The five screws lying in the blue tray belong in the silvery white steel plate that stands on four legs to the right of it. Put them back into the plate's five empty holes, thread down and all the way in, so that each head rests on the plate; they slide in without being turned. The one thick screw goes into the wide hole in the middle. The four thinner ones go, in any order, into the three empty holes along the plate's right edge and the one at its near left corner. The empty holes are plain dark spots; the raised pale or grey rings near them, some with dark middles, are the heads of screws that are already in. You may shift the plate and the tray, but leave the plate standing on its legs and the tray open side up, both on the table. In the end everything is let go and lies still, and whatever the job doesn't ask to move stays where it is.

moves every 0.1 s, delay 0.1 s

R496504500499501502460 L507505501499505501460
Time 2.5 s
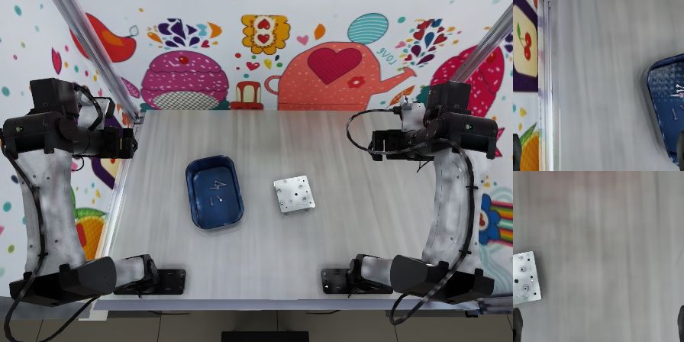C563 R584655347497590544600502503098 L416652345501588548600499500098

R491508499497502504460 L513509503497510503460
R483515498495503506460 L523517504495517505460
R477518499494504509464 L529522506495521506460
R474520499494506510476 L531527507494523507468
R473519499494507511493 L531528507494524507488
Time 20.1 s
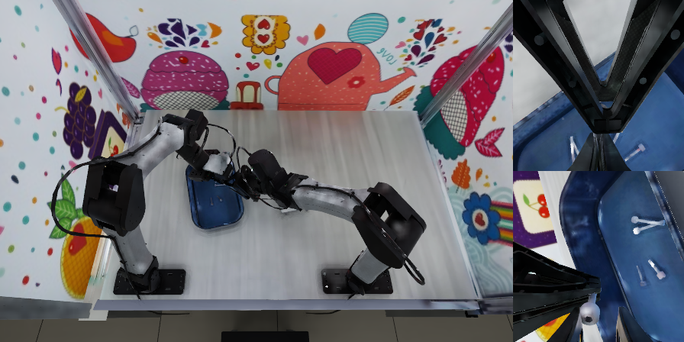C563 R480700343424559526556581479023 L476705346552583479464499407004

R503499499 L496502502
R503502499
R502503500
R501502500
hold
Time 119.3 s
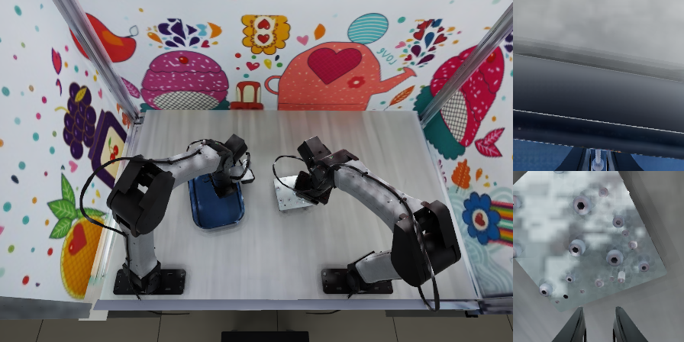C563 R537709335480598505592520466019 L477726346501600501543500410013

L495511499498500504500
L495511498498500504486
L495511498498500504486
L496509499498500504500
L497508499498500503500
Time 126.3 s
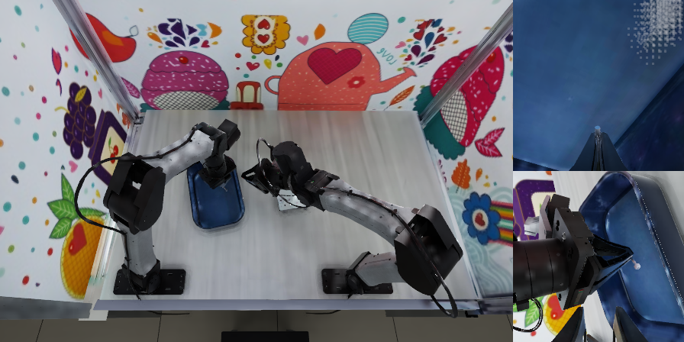C563 R492690342424558530555581481019 L474716349507599491572501569002

R484512497497500501500 L515468499497492478498
R484506501 L515468499496493478498
R483504502 L513467500496493479498
R488501501 L513470500499495484498
R490499500 L511469500499495481498
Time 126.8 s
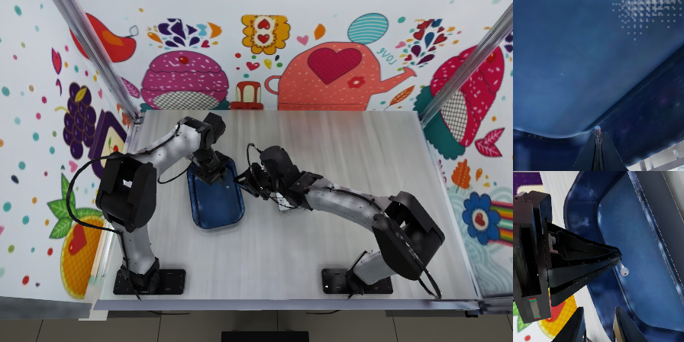C563 R487696342425560527556580478019 L475713348528595483563496577002

R489499501 L508469499497494479498
R489499501 L505470499497494480498
R492499499 L505473495497491486498
R494497499 L505476492495488492498
R495495499 L504478493496488495498
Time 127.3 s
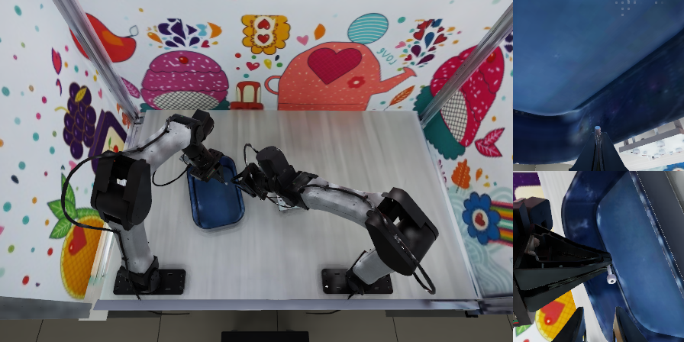C563 R485698343425560527556580478019 L475710349543588479555493583002

R495495498 L502479495494484497498
R495495498 L501480495492480498498
R496496499 L502480495494484498498
R498498499 L503480496497489497498
L504480496500494496498
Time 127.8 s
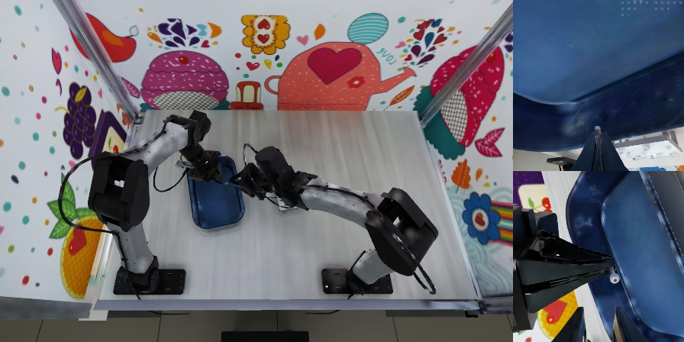C563 R484697343424559527555581478019 L474710348544587479540502592002

L504480496501496496498
L504480497502497496498
L504481497502498496498
L504484498502499496498
L502491498
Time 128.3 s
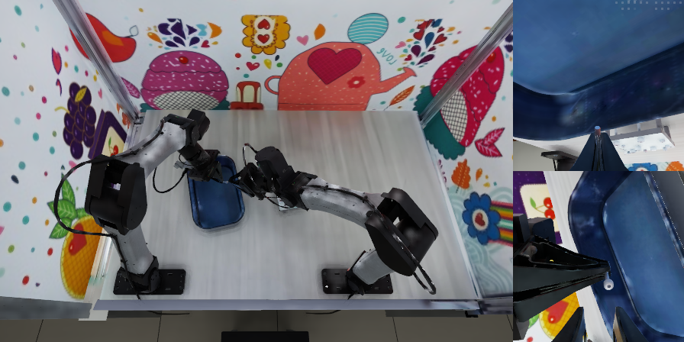C563 R484697343424559527555581479019 L475706347547586480536502593002

L501497499
hold
hold
hold
R496504501
R494508502501499500500
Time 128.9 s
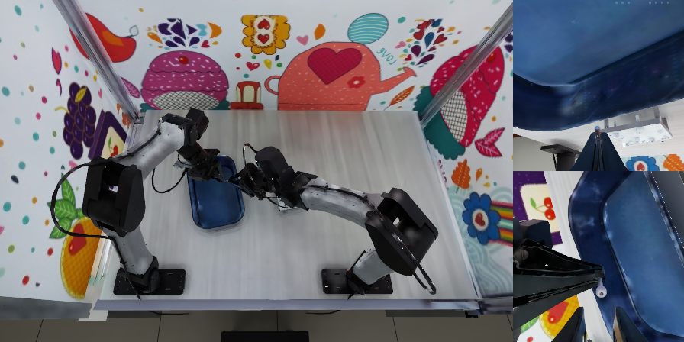C563 R483696343424558527554581479019 L475705347548585481536501593002

R493510503
R494511503
R494508502500499501500
R493506503
R494506502501499501500
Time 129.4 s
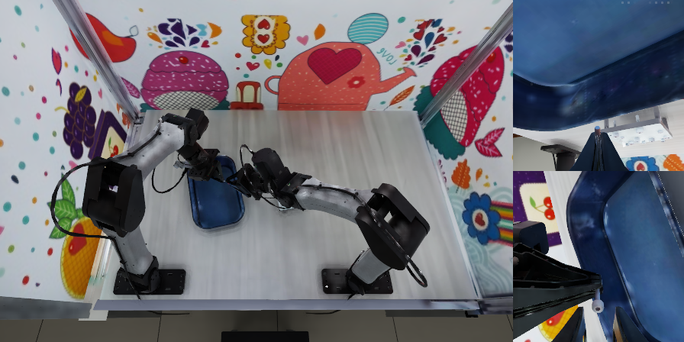C563 R481699344423557528554582480019 L475705347548585481536501593002

R495508501
R495507500
R497506500
R498503500
R499501501
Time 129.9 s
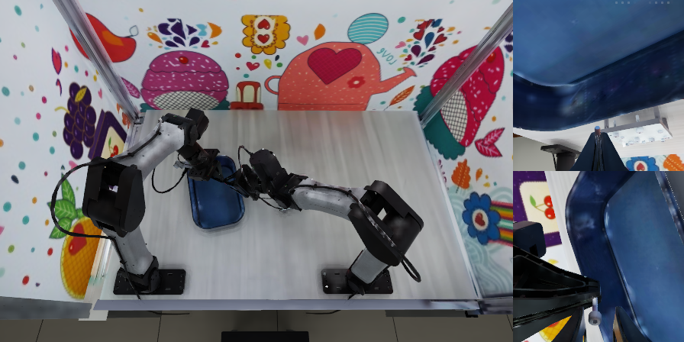C563 R479701344422557527553582481019 L475705347548585481536501593002

R499501501
R499501501
R499501501
hold
hold
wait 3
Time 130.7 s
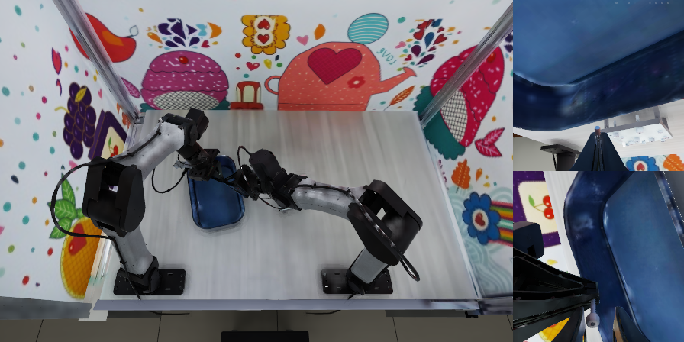C563 R479702344422557527553582481019 L475705347548585481536501593002

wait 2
R499498501501500501500
R498497501
R498498501
R499500500
hold
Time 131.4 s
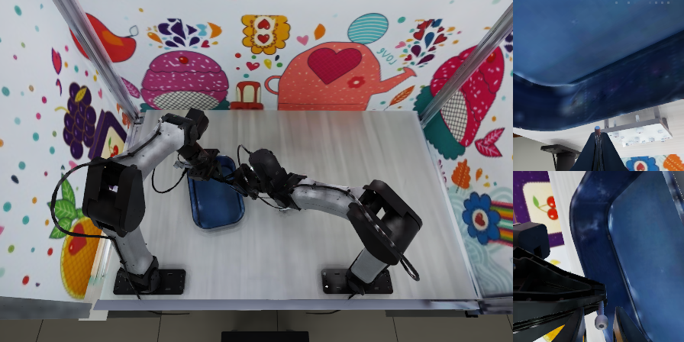C563 R478701345422555528552583482019 L475705347548585481536501593002

hold
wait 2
R500501499500500500481
R501501499500500500481
R500499500500500501495
hold
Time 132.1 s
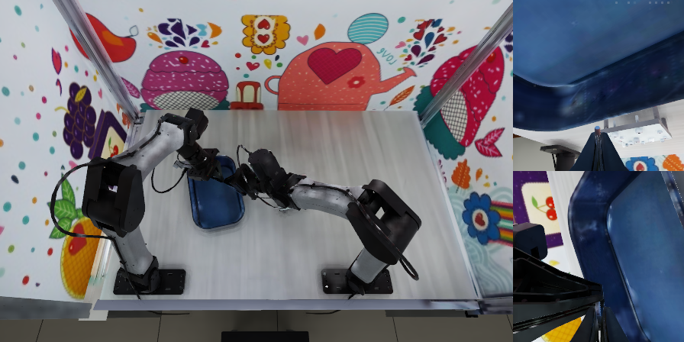C563 R478701345422556528553583482005 L475705347548585481536501593002

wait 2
L501500499500500500515
L501500499500500500515
L501500499500500500510
R502503498
R502503498
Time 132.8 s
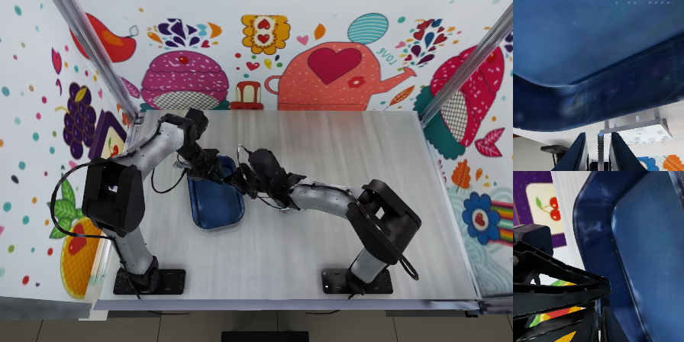C563 R478700345421555529552584482005 L475705347548585481536501593016

R502503498
R513499495499500498496 L494494502
R524496493499500496496 L488489503
R536492491498500494496 L481484503
R540485492499499494496 L476479508504500499500
R539487495500499494496 L477477509506501499500
R539491495500499493496 L476479507506502499500
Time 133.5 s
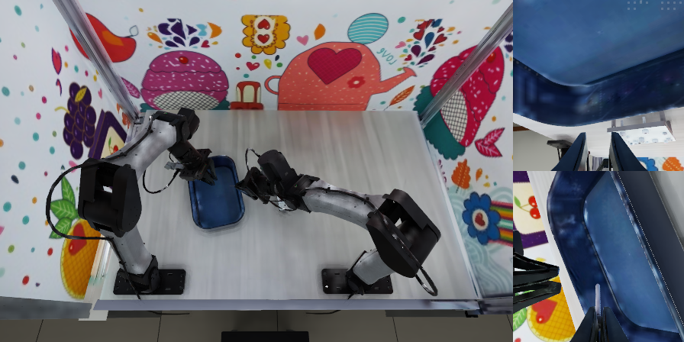C563 R489700340427563525559577477005 L469702345548585477534506594016

R541496493500498491496 L474482504506503499500
R539497494500498492496 L475484504506503499500
R538497494500498492496 L477486503506503499500
R540500493499498492496 L479487502506503499500
R538502493500498492496 L481489502506503500500
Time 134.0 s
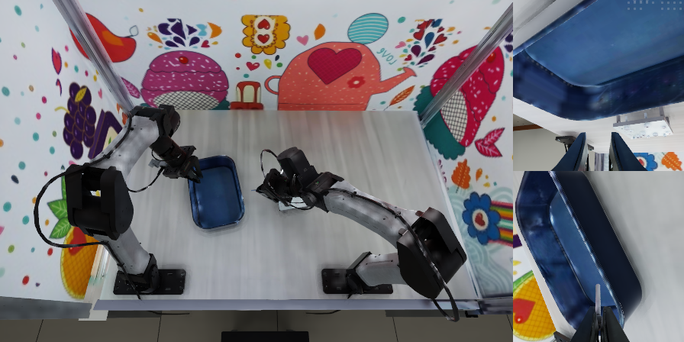C563 R505700337437574522569567472005 L459697344548585478534505594016

R538505494500498492496 L484491502505502500500
R537507493499497492496 L488493502504502500500
R535508494499497492496 L490495502503502500500
R523505496501497495496 L493496503503502500500
R518506497501497495496 L495496503503502500500
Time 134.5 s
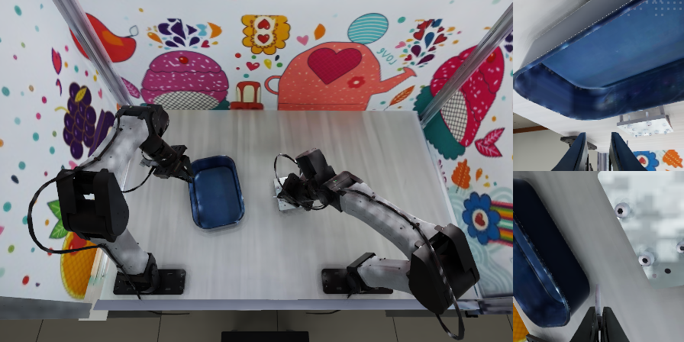C563 R520703334447582519576557468005 L454695343549585479534503594016

R517508497499498494496 L496496503503501500500
R518510497499499493496 L497496503
R516510499499499494496 L497496503
R515510499499499494496 L497497503
R513510500500500495496 L498498503
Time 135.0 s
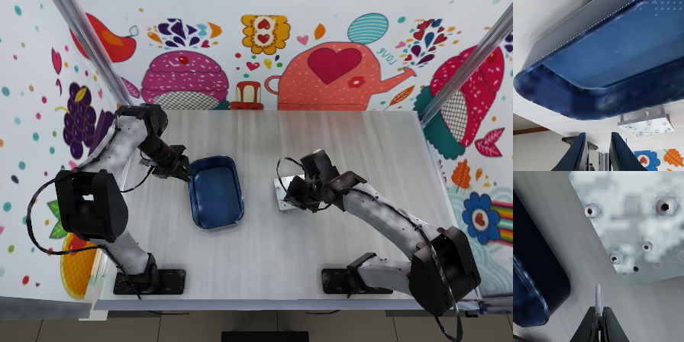C563 R525705332451586516580552469005 L453694343549585480535502594016

R511512500500500497496 L499498503
R510513500 L499498503
R508512501 L500497503
R506509501 L500498502
R506507501
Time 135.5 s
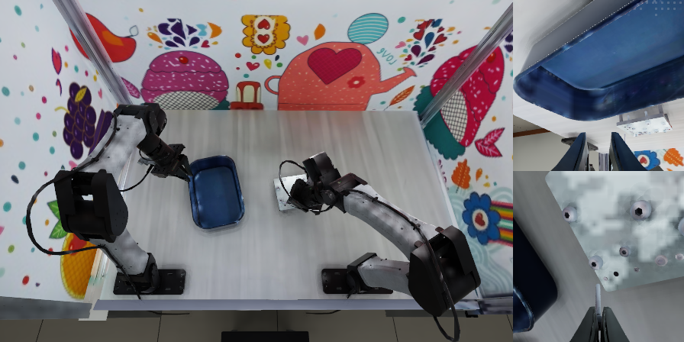C563 R527708331453587515581550468005 L453694344548585481535501594016

R505505502
R504504503
R504503503
R505503502
R504503501
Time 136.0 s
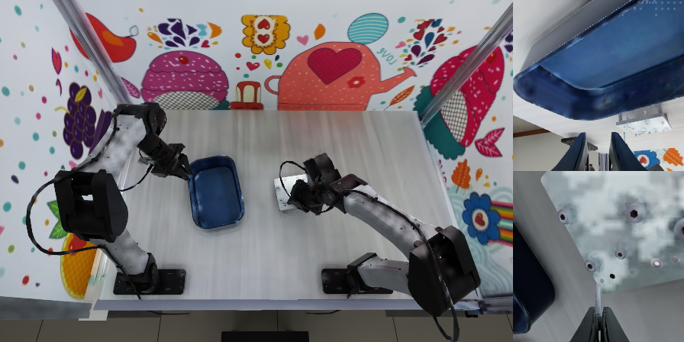C563 R528709331453587516581550469005 L453694344548585481535500594016

R502503500
R501502500
hold
hold
hold
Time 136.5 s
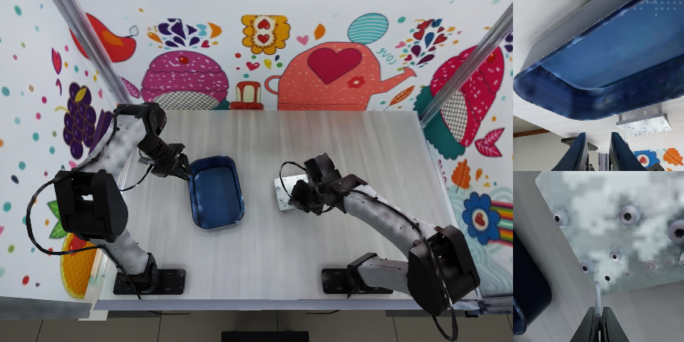C563 R528710331453587515581549469005 L453694344548585481535500594016

R500501502
R500502503501500499496
R501503502500500498496
R501504501
R500504500499500498496
R500504499
R500504499498500499496
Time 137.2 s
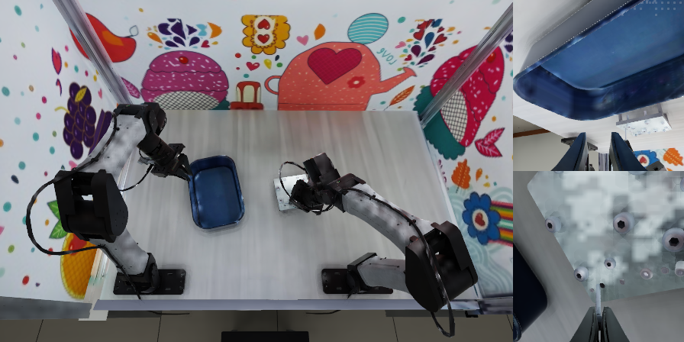C563 R529712332455588515582547468005 L453694344548585481535500594016

R500504498
R500504498498500499496
R500504498
R500503498
R500504498
R500504498
R500504498
R501503498
R501503498
R500503498
R500503498
R500503496497500499496
R499503494496499500496
R498503494496499500496
R499503495496499500496
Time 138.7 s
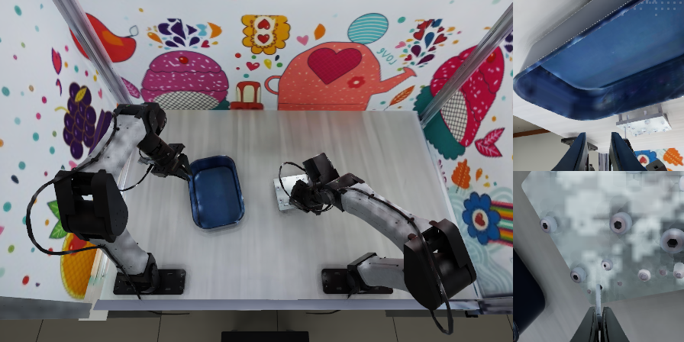C563 R529713332456589514582546468005 L453694344548585481535500594016

R499500497
R499499498
R499499498
R499499497
R499499498
R499499499
hold
R499499499
R499499499
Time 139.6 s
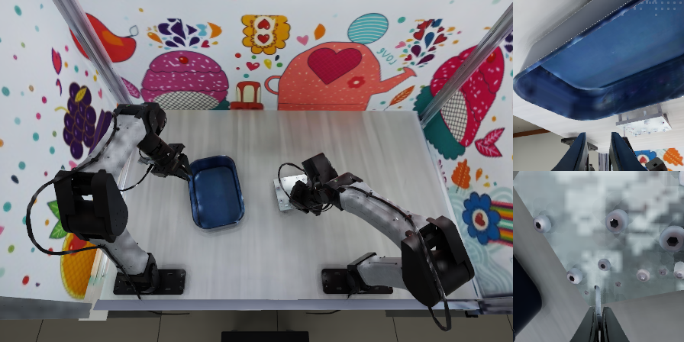C563 R529713331456589512583545467005 L453694344548585481535500594016

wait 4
R501500500500500497496
R502501500499500493496
R501501503498500488496
R498502506498500483496
R496502507499501480496
R496502507499502478496
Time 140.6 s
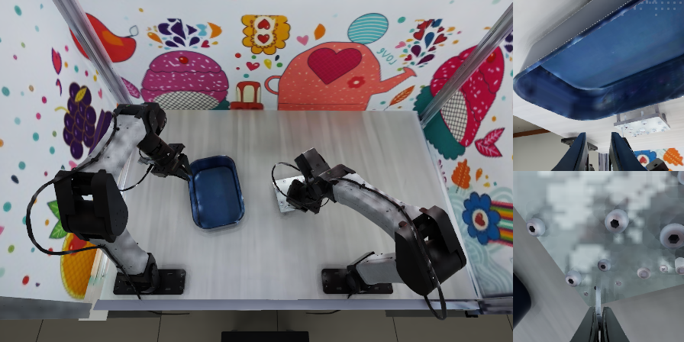C563 R528713331466594504588533466005 L453694344548585481535500594016

R496502508499502478496
R495502509500502478496
R495502510502502481496
R494501511503503484496
R495502512505503490496
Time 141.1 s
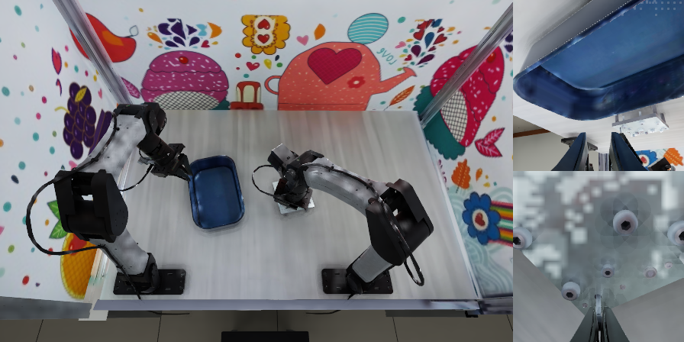C563 R526716330494600494594504467005 L453694344548585481535500594016

R495504512506503495496
R496501511506502498496
R497501510506502499496
R496503510506501499496
R496503509506501499496
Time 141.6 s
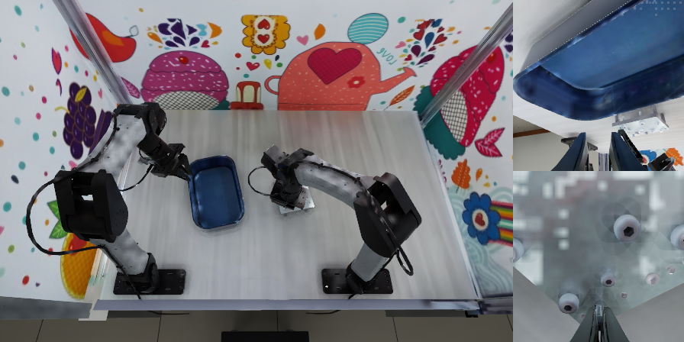C563 R526718330500600492594497465005 L453694344548585481535500594016

R497505509506501499496
R498507509506501499496
R499507508506501499496
R501506505505501498496
R502504504504501498496
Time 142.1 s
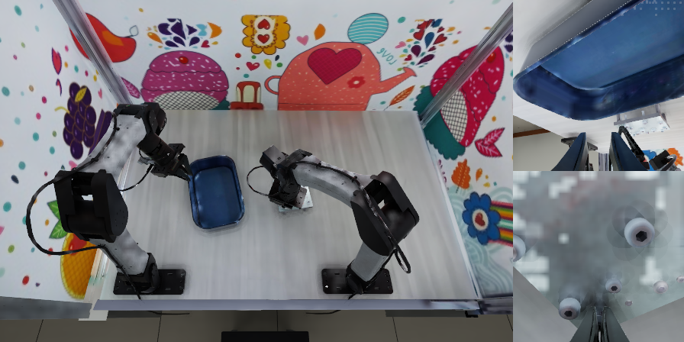C563 R524719332499600494594499466005 L453694344548585481535500594016

R502503504504501498496
R502503504504501498496
R502503504504501498496
R502503504504501498496
R502503504504501498496
R502503504504501498496
R502503504504501498514
R502503504504501498510
R502503504504501498506
R502503502503501498500
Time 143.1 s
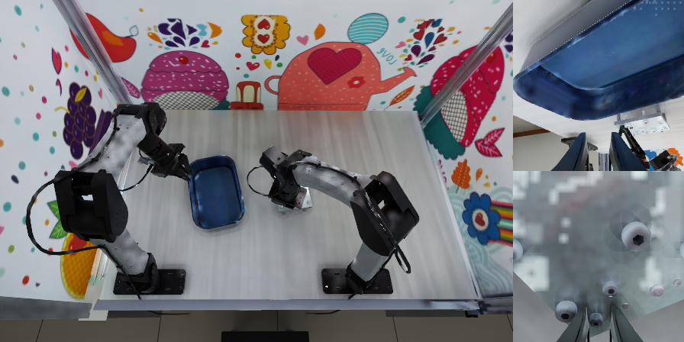C563 R524719332499600495594499465015 L453694344548585481535500594016

R502503502503501498500
R502503502502501498500
R502503502
R502496502
R502489502
R504477502502501499540
